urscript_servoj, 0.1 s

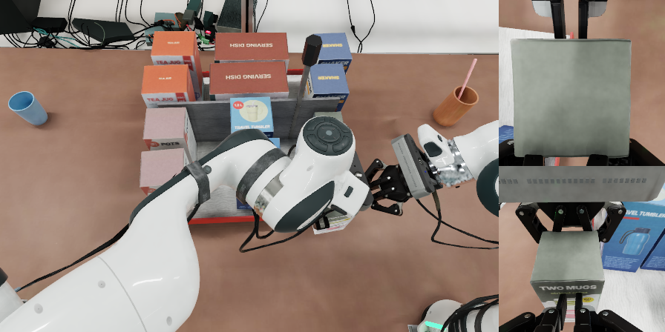R joints -109 48 129 -169 15 151 -86, 274 -245 252, -10 71 -70, 99 16 2, 14. L joints 70 -43 -127 -88 -40 119 32, 258 -150 218, 2 -14 -99, -98 -18 0, 45. Camera 23 10 926, 44 -1 -90, 0 -100 2
servoj([-1.9013, 0.8369, 2.2465, -2.9541, 0.2624, 2.6271, -1.4923]) # right
rq_move(214) # right
servoj([1.2221, -0.7498, -2.2118, -1.5371, -0.6966, 2.0690, 0.5583]) # left
rq_move(128) # left

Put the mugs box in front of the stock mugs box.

servoj([-1.7787, 0.7039, 2.0837, -2.7850, 0.2742, 2.5724, -1.5412]) # right
rq_move(216) # right
servoj([1.4782, -0.9414, -2.3020, -1.1572, -0.7448, 1.9787, 0.6447]) # left
